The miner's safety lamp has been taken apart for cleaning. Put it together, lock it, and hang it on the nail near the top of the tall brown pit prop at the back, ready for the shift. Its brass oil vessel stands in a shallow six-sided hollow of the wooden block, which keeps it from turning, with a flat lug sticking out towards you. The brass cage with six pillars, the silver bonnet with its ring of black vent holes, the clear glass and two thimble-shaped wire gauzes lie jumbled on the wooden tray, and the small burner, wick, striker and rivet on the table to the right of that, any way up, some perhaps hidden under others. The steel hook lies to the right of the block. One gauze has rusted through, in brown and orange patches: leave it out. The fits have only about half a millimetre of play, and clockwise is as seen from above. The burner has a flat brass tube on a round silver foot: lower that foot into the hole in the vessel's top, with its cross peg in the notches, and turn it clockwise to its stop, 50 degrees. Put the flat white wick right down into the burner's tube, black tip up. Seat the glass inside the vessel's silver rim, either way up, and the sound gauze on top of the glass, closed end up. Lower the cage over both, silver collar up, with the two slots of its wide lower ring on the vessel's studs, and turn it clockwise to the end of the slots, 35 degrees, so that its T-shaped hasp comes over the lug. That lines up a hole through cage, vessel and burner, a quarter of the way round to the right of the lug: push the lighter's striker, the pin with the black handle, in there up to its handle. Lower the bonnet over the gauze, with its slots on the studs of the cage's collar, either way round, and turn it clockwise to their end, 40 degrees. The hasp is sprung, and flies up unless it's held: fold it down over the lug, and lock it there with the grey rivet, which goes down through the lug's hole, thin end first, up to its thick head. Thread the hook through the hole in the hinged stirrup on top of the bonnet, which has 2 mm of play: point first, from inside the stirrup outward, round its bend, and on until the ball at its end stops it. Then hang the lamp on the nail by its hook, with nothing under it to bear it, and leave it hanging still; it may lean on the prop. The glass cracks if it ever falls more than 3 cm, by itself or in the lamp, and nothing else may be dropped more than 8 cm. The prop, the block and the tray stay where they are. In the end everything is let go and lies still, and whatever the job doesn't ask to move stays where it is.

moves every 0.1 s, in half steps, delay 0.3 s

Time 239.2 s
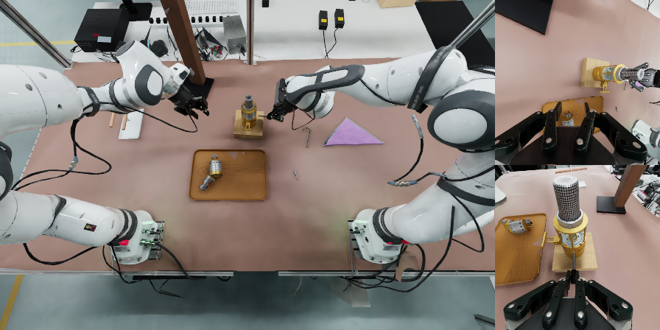C570 R523708388444583508512499599012e614585309 L449682372541591500591459501052e380567274

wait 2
R496500503499498502490
R492500502498496503490
R489500503
R488498505
R486498508
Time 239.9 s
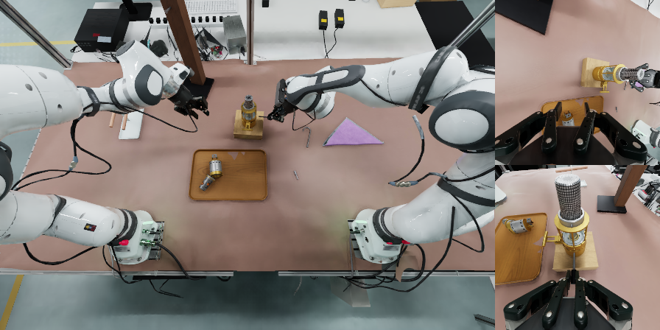C570 R523708387444583507512500599012e614584309 L449682372541591500591459501052e380567274

R486498508
R486498508
R488498509
R488500509
R490500510
R491504509
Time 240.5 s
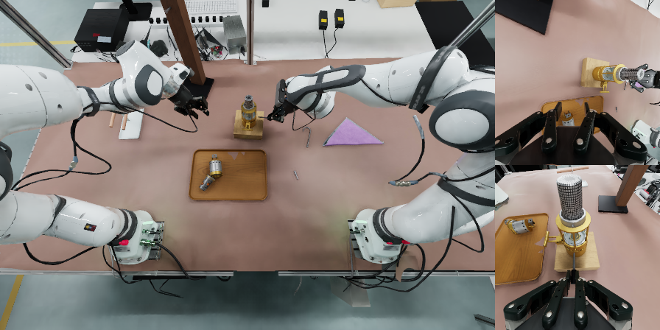C570 R523708386444582506511500599012e614584309 L449682372541591500591459501052e380567274

R492506507
R493510505
R492510502
R492508502
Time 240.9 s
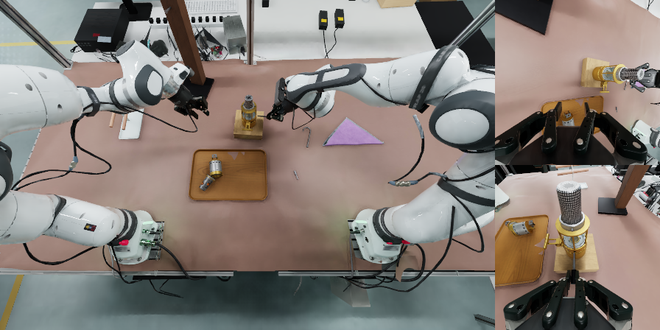C570 R522707387443582506511500599012e614585309 L449682372541591500591459501052e380567274

R494506503
R494504503
R494502503
R492502502
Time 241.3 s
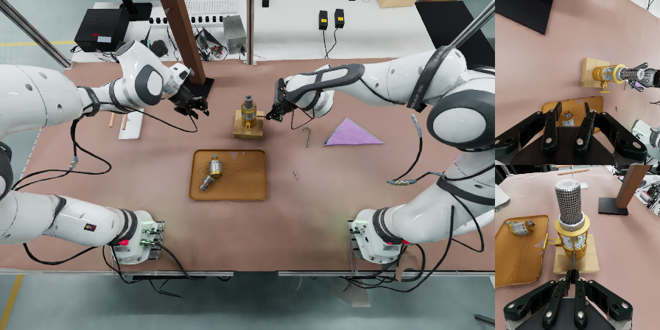C570 R521708387443582506510501599012e614585310 L449682372541591500591459501052e380567274

R490502501
R488502500
R486502501
R487502502
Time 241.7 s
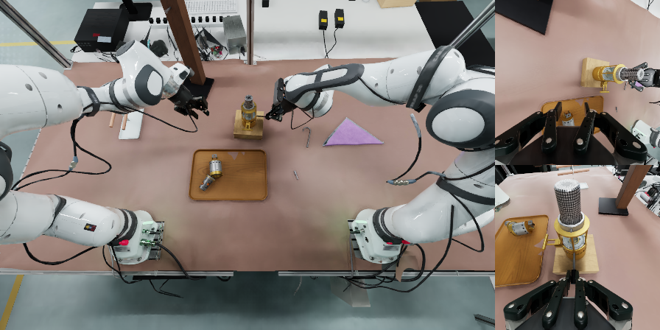C570 R521708388443582506510500599012e614586310 L449682372541591500591459501052e380567274

R488500500
R490500501
R493500501
R493500501
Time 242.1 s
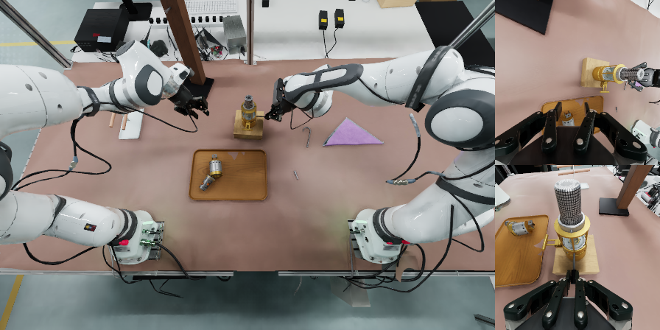C570 R520708388443582505509500600012e614586310 L449682372541591500591459501052e380567274

R495500502
R495498502
hold
hold
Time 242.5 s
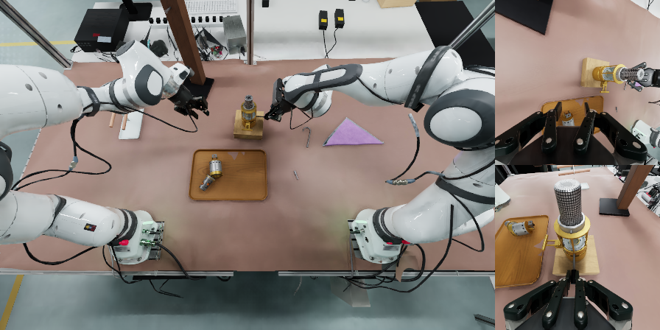C570 R519708388442582505510500600012e613586310 L449682372541591500591459501052e380567274

hold
R503500502
R503500502
R504500500
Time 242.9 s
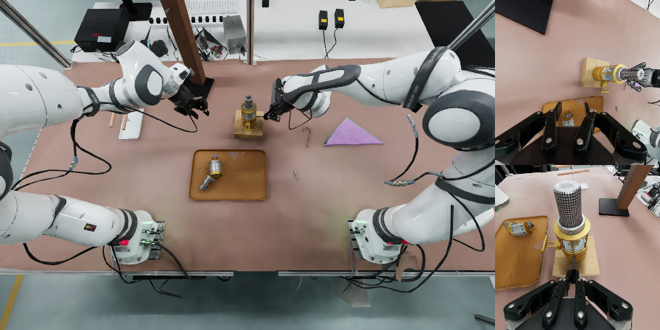C570 R518708388443582506510500599012e613586310 L449682372541591500591459501052e380567274

R504500500
R504500500
R497500501
R492500502
R486500504
R482500504
R477500504
R475500504
R475500504
R475500504
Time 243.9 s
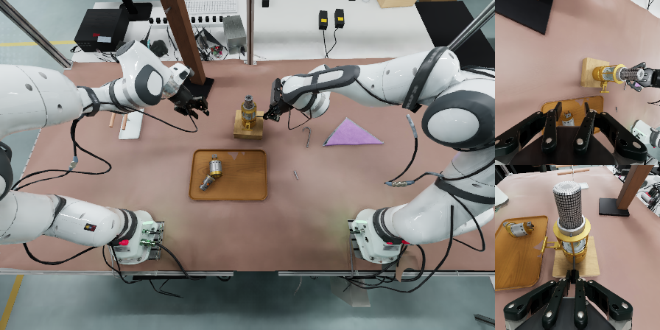C570 R518708388443582506510500599012e612587310 L449682372541591500591459501052e380567274

R475500504
R477500505
R477500504
R477500504
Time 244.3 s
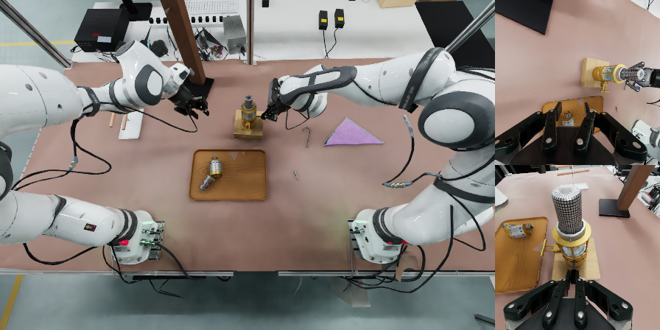C570 R515708388443582506510500599012e611587311 L449682372541591500591459501052e380567274

R475500504
R475500504
R477500504
R483500502
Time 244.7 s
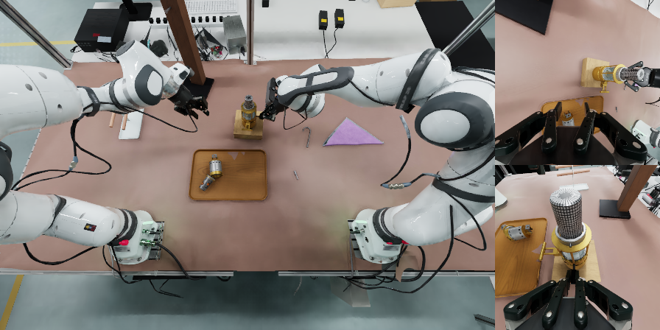C570 R513708388443582506510500599012e610588311 L449682372541591500591459501052e380567274

R487500502
R492500502
R492500502
R492500502
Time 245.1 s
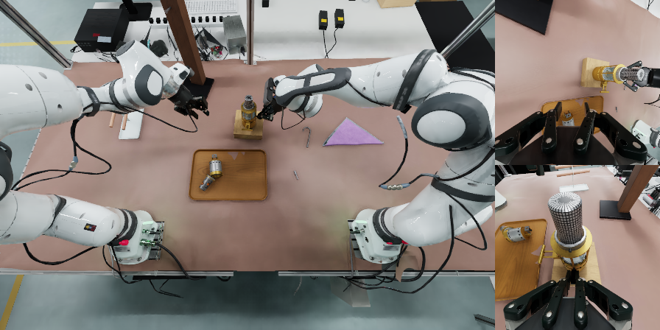C570 R511708389443582506510500599012e609589312 L449682372541591500591459501052e380567274

R492500502
R495500502
hold
hold
hold
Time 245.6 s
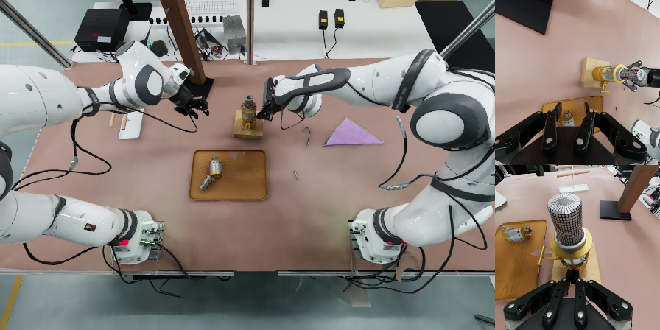C570 R510708389443582506510500599012e608589312 L449682372541591500591459501052e380567274

hold
R500500500500500500514 L501508487496514507500
R502500501500500500511 L501516473492526514500
R512492500500500500511 L502522463488540518500
R523488495 L505528462485546519500
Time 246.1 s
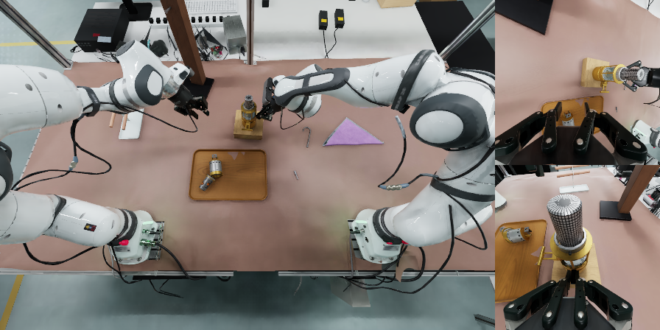C570 R510708389443582506510500599012e608589312 L449682372541591500591459501052e380567274

R537484491 L508532465484550516500
R547476489 L508536465482552515500
R554470484 L507530479499582502500
R562466479 L508520490513608489500
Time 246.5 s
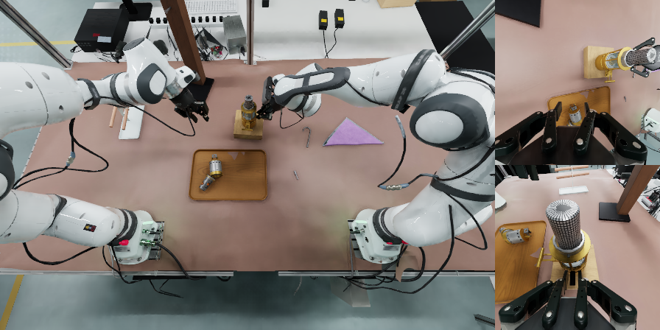C570 R509707390442582506511500599023e609589312 L448684366532594490594467487052e380567276

R557472476 L505512498515592485500
R557474467488510498500 L500508500520604481500
R556474460477520496500 L500504500523612479500
R547480460479518497500 L500504500520594481500
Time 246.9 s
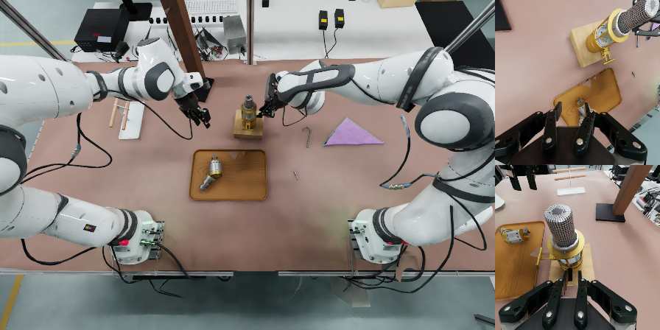C570 R514703392443582508512499599023e610587310 L449687362525595479578468446052e382568281

R551478457475524495500 L501510487504574489506
R556476458473530494500 L501518473491558500506
R559476455469536494500 L503524465483554502507
R563472453467538493500 L505530466479554504500
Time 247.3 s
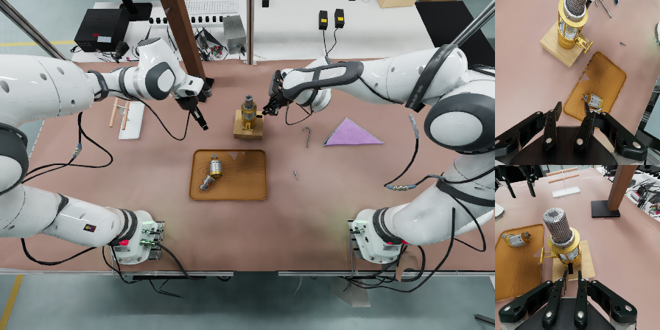C570 R517701391444582507521505598023e612584308 L449687362524595479545470416052e382569281

R564472451467538493500 L507534467478554502500
R565472449467538493500 L508534470478554499500
R565472449468540491500 L509534468478554495500
R565474449468540491500 L509532468479554493500
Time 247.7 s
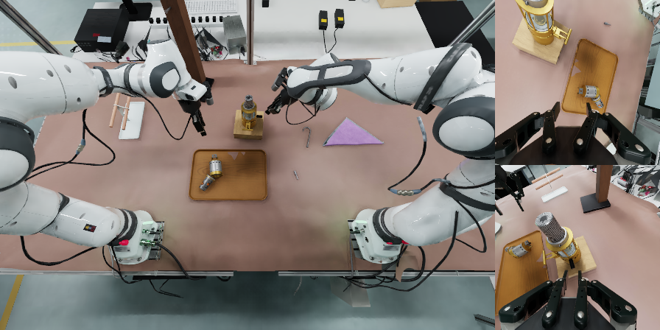C570 R521697389445584506539519590023e613581304 L449689356516593468522465409059e384570285

R565474449468540491500 L509530468481554489505
R565474449468540491500 L509530468482554488505
R565474449470540492500 L509530468484554484507
R565474449470540492500 L507530467485554482500
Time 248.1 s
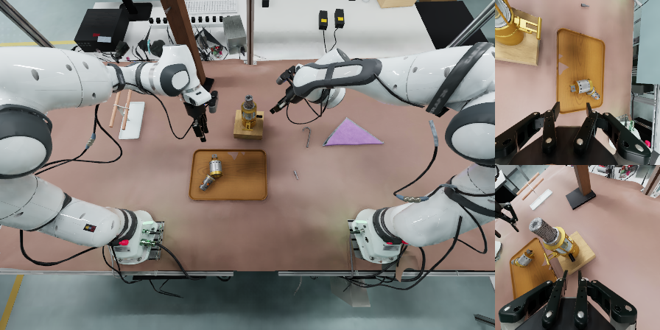C570 R527693387448586505558530576023e615578298 L450693351508589456498456410060e386573292

R564474446471542491500 L507530467487552479500
R564474446471542491500 L506528469486552476500
R564474446471542491500 L508528470489550474500
R564474446472542493500 L507528472490550472500
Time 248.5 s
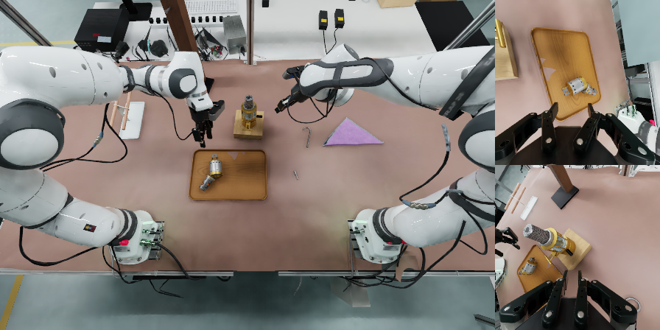C570 R533690384451587504573538556023e617575293 L451698345503586449472451417067e388576296

R564474446473542492500 L507530472493550471505
R563474448473542492500 L507532472494548469505
R563474448473542492500 L505534471497548469507
R561474447473542492500 L504538472500546468500
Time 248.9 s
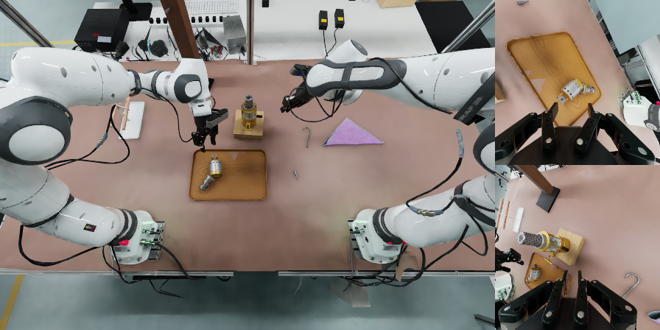C570 R539686381455589502586542529023e620572287 L453702340501583445444454431067e389577299

R553482454479530493500 L506540473503546465500
R543490460487516495500 L506540473503544465500
R533498466493506496500 L506538473506544464500
R529502468495502497500 L506538473506544464500
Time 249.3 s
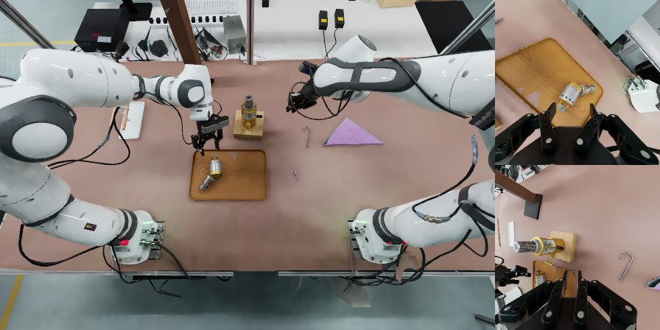C570 R544682378458591501591542505023e622570283 L454706337500583444424464446074e390578301

R527504472 L504528480503530474500
R526502473 L504526480503528474500
R524500477 L505524482504526477500
R519496483 L507524483505526475500
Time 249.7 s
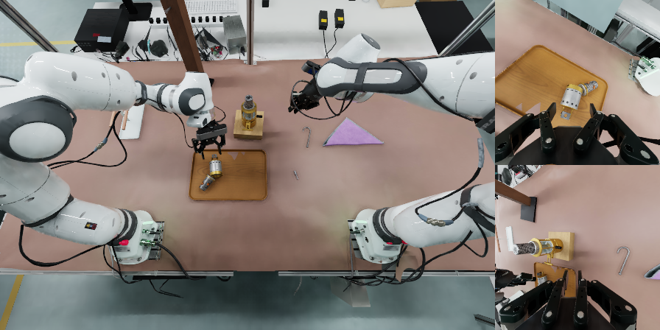C570 R545681376459591501591541501023e623569280 L455710334502584446410478463074e389578301

R510496490 L504520484502518480500
R503498495 L504520484501516482500
L506520485502518480500
R495502504 L508522486503520479500
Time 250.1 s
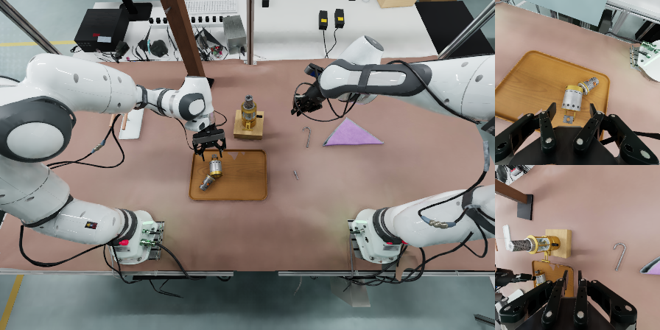C570 R548682373460591499591540500023e624568279 L456713333503585448405487473074e389578301

R495504504 L509522484503520479500
R495504504 L508518486500514484500
R495504504 L507512488500508488500
R495504504 L506508490498502492500
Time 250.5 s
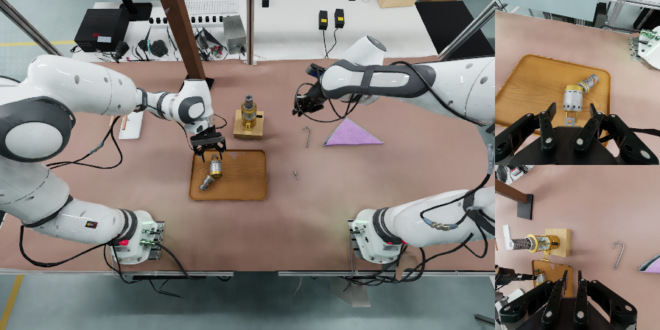C570 R549681373460592499592540501023e625568277 L456715333504586450402494482074e389578301

R495504504 L506506490497500494500
R495504504 L506506490497500494500
R495504504 L506506490497500494500
R496504507 L505506491498500495500
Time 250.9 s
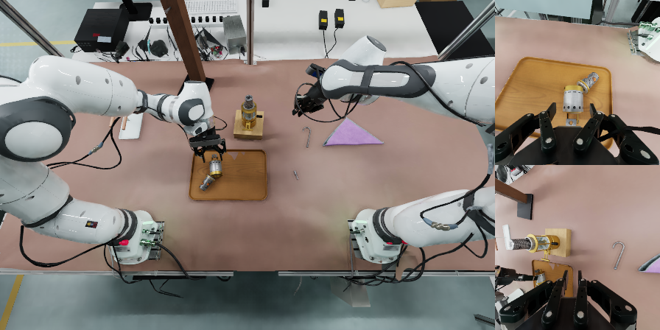C570 R549681373460592499592540501023e625568277 L456716332505587450401497486074e389578301

R496502507 L506504494
R496502507 L505500496
R496500507 L504498497
R499498506
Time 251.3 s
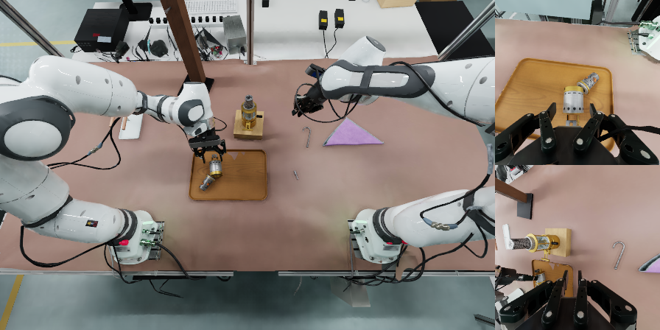C570 R549681372460592499592540501023e625568278 L456717331506586450401499486074e388578302

R500498504
hold
hold
hold
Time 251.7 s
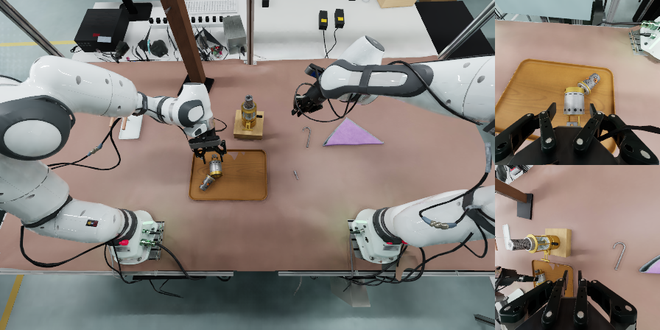C570 R548682373460592499592540501023e624568278 L457717331507586449401500486074e388578302

hold
L501512498
L503528495
L503542490
L504550489
L504544489
L505540491
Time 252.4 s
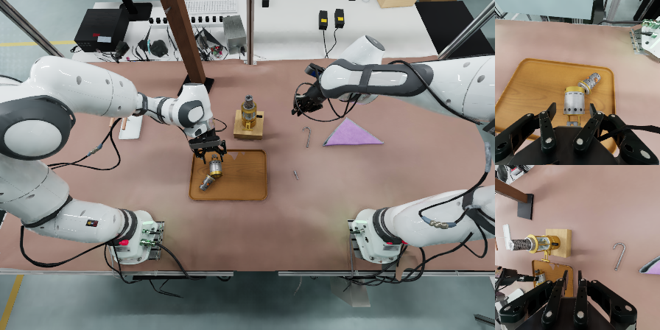C570 R548681373460591499591540501023e624568278 L457718331507586450401500486074e388579302

L503534495
L500530496
L499528497
L497524498503504504500
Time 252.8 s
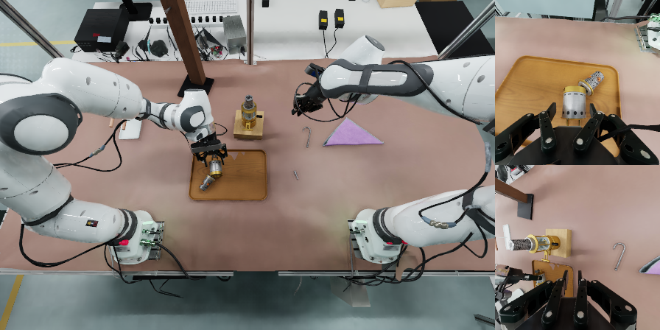C570 R548681373460591499591540501023e624568278 L457724329509586449401501485074e389581305

L497524498503504504500
L494526499504504505500
L494524499504504505500
L494524499503504504500
